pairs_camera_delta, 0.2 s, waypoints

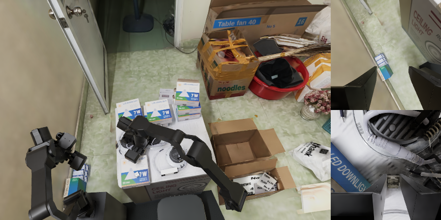R -115 197 963, -5 58 82, 48 -70 52, 15. L -418 187 857, -5 14 99, 89 46 -2, 48. Camera 929, -1 -55 -83

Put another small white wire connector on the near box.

R: position x=+1 y=-18 z=-27 rotation rx=+0.3 ry=+0.0 rz=-0.4 grip=-15 | L: position x=+0 y=+0 z=+0 rotation rx=+0.1 ry=+0.0 rz=+0.0 grip=+2
